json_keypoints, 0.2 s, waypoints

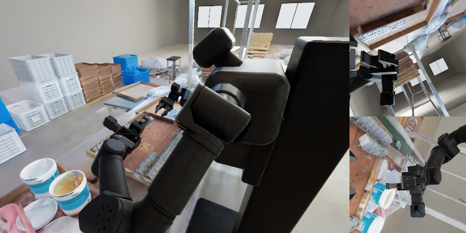R 380 -161 245, 0 99 -15, 93 6 37, 33. L 378 -14 268, 12 -99 -8, -44 -12 89, 30. Camera -45 562 698, 36 -79 -50, -91 -41 0
{"right": {"points": [380.1, -280.1, 262.6, 354.9, -163.1, 234.7, 404.3, -159.9, 254.6]}, "left": {"points": [364.0, 104.4, 277.3, 366.9, -17.4, 290.2, 388.8, -11.5, 246.0]}}

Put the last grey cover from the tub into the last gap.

{"right": {"points": [369.4, -244.5, 259.2, 343.9, -124.9, 246.5, 392.6, -124.2, 268.9]}, "left": {"points": [363.5, 74.1, 254.2, 372.0, -45.2, 268.1, 380.5, -45.0, 250.0]}}
